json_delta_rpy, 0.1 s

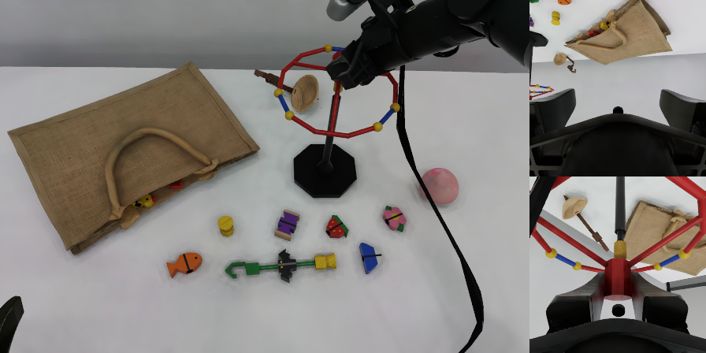R 468 -83 270, 42 52 -74, -78 62 -1, 26. L 112 299 301, 86 -5 -51, 7 100 3, 99. Camera 4 1 698, 54 4 -84, 3 -100 -2

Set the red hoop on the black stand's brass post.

{"right": {"position": {"x": 0.1, "y": 0.2, "z": 0.5}, "grip": 0.00}}
